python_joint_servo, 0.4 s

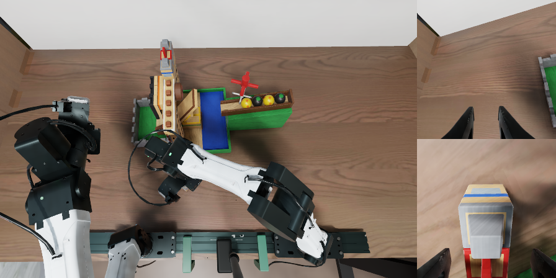R joints 61 125 96 -61 0 -81, 208 115 56, 1 1 -100, 62 78 2, 59. L joints 19 53 51 -28 -1 29, 297 363 291, 80 31 -51, 9 -91 -41, 20. Camera 60 37 806, 34 2 -94, 0 -100 -2
right.servo_j([1.069, 2.178, 1.679, -1.057, 0.001, -1.419])
right.gripper.move(0.059)
left.servo_j([0.337, 0.928, 0.886, -0.491, -0.011, 0.499])
left.gripper.move(0.020)

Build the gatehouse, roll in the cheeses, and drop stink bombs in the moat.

right.servo_j([1.074, 2.198, 1.647, -1.018, 0.003, -1.420])
right.gripper.move(0.060)
left.gripper.move(0.019)
